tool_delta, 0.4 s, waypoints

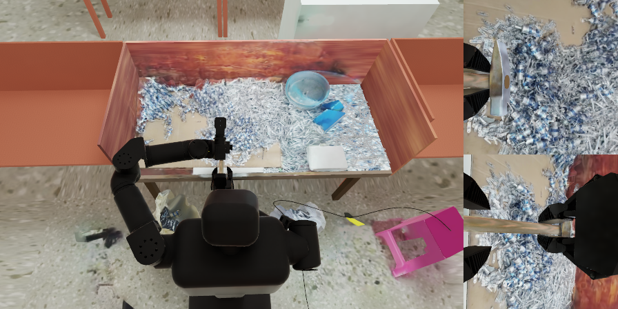R -32 1136 573, -3 36 93, 100 -3 4, 44. L -35 1095 677, 2 84 53, 100 0 -3, 18. Camera 1251, 1 87 50, 100 -1 0

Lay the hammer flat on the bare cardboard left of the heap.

R511542508518494476488 L509462506498490520482
